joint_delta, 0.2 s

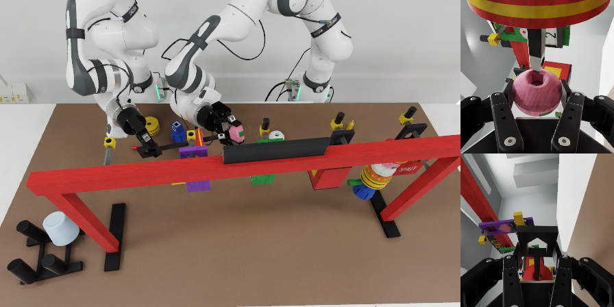R joints 5 -10 0 -153 143 118 -62, 557 -233 224, 80 60 4, -4 12 -99, 46. L joints -85 40 24 -97 86 78 136, 529 9 257, 73 60 34, 29 18 -94, 57. Camera 1047 -42 876, -58 3 -81, 3 100 2

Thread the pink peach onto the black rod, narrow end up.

R500500500500500500500460 L500496497497500499499459
